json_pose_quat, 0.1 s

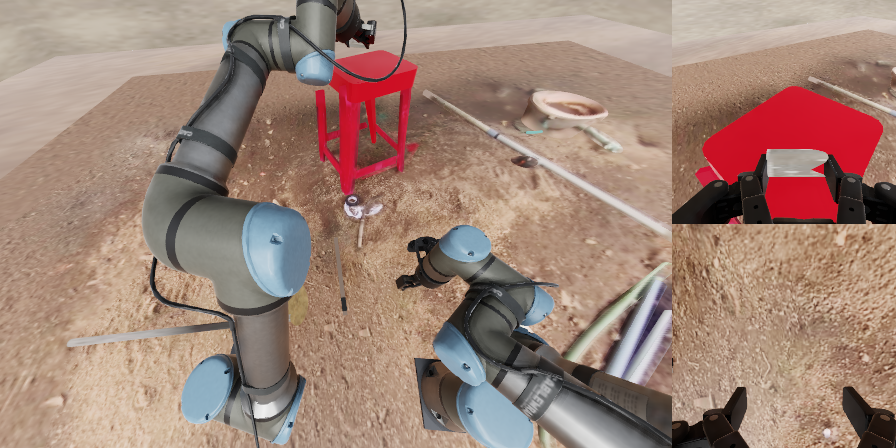R 277 -224 154, 2 0 -100, 17 -98 0, 88. L 841 -7 629, 81 -30 -50, -34 -94 1, 55. Camera 87 5 794, 55 6 -83, 6 -100 -3
{"right": {"position": [0.277, -0.224, 0.154], "rotation": [0.002, 0.996, 0.087, 0.011], "gripper": 0.088}, "left": {"position": [0.841, -0.007, 0.629], "rotation": [0.092, 0.853, -0.149, 0.492], "gripper": 0.055}}

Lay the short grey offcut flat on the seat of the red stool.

{"left": {"position": [0.858, -0.027, 0.627], "rotation": [0.096, 0.843, -0.156, 0.505], "gripper": 0.015}}
